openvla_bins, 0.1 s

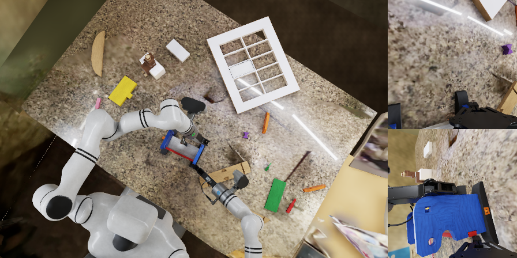R 0 150 1106, -63 -53 56, 35 44 82, 2. L 39 61 1112, 33 34 88, 83 35 -44, 3. Camera 1163, 1 -11 -99

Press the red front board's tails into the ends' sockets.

129 127 128 128 128 128 9 127 129 128 128 128 128 16
